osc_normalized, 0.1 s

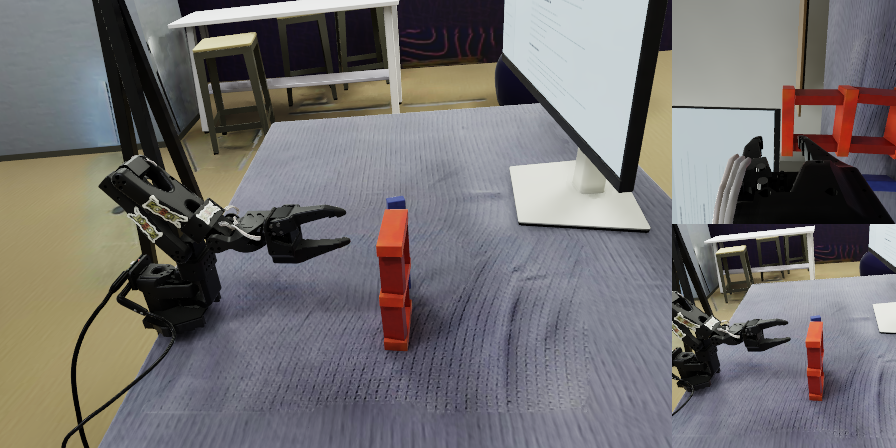R 235 0 153, 100 0 2, 2 -2 -100, 32. Camera 385 -541 483, -23 84 -50, 97 20 -12

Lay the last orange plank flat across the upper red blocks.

done
